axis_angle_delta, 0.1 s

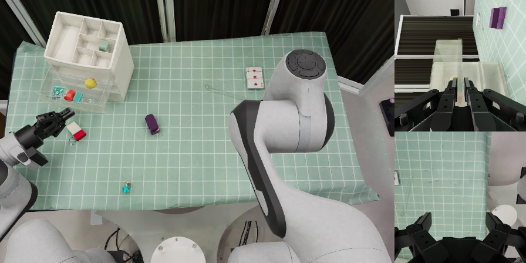R 335 -244 307, 3 1 -100, -100 1 -3, 85. L 463 334 139, 61 -80 0, 0 -1 -100, 10. Camera 1 -46 1161, 36 -2 -93, -2 -100 1

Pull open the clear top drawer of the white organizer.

left position: -0.8 0.1 0.0; rotation: 0.54 0.45 -0.71 0.3; gripper: 0.0
